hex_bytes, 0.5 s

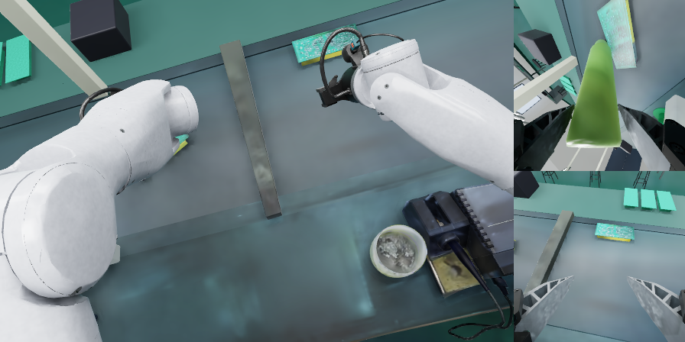R 66 675 448, -19 81 55, 94 -1 35, 82. L -415 633 359, -72 64 28, 16 55 -82, 66. Camera 857, -16 92 37, 99 17 0

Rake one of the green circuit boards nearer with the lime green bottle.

80080080080080080002376C9C47077D07CC7DAA98
